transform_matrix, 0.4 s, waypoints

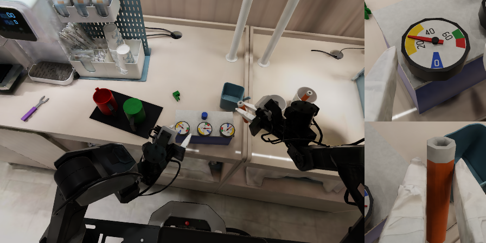R 445 -130 159, 66 64 -40, 74 -65 18, 18. L 354 67 117, 86 -38 -34, -40 -91 0, 62. Camera 69 30 762, 45 4 -89, 10 -100 0
right matrix: 0.137 0.741 0.657 0.445 0.414 -0.645 0.642 -0.130 0.900 0.184 -0.395 0.159; gripper: 0.018
left matrix: 0.310 -0.404 0.861 0.354 -0.138 -0.915 -0.380 0.067 0.941 -0.001 -0.339 0.117; gripper: 0.062

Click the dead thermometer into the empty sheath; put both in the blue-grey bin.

right matrix: 0.136 0.742 0.656 0.444 0.413 -0.645 0.643 -0.130 0.901 0.183 -0.394 0.159; gripper: 0.000
left matrix: 0.313 -0.401 0.861 0.368 -0.133 -0.916 -0.379 0.063 0.941 0.004 -0.340 0.107; gripper: 0.022
